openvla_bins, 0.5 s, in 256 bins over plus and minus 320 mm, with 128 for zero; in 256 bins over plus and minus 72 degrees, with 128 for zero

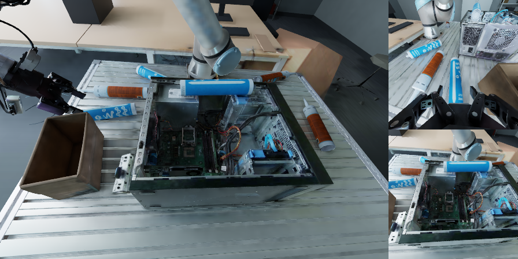R -385 -86 530, 54 34 77, 29 78 -55, 76. Camera 486, 10 -60 -80

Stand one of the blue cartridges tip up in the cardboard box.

127 134 135 128 128 128 221
